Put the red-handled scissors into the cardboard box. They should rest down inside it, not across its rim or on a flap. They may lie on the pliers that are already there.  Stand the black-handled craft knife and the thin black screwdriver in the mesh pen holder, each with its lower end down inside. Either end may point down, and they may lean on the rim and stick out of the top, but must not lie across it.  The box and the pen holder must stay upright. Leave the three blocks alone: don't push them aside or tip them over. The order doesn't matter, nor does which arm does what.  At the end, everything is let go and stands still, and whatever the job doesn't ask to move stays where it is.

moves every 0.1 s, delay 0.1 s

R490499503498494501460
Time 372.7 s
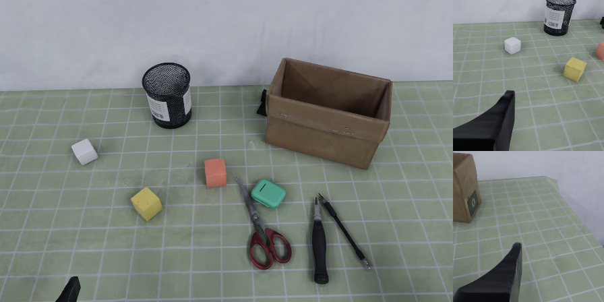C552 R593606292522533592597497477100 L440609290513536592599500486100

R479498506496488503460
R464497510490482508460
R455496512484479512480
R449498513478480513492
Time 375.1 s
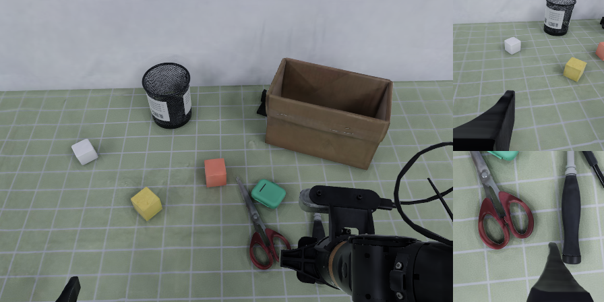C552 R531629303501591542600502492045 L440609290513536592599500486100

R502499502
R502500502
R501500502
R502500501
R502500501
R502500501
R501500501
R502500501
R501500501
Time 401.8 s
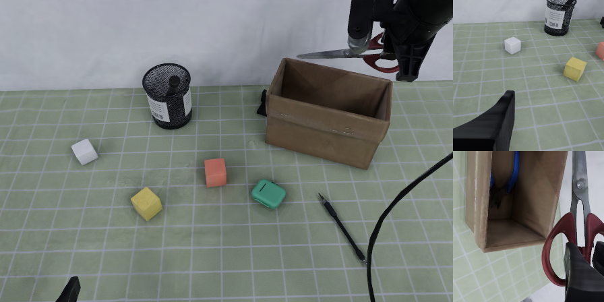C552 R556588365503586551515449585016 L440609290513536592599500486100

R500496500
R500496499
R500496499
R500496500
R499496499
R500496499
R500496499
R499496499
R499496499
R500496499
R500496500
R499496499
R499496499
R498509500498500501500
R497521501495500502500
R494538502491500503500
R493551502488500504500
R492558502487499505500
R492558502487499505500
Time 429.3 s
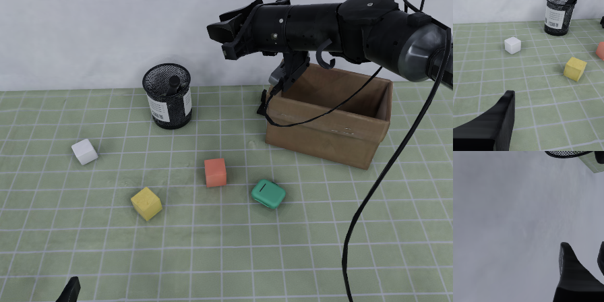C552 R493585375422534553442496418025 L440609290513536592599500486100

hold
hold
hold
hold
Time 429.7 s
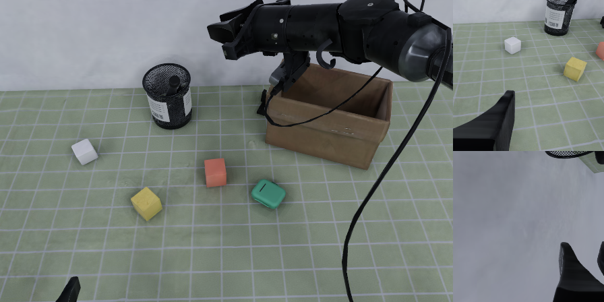C552 R493585375423534553442496418025 L440609290513536592599500486100

done
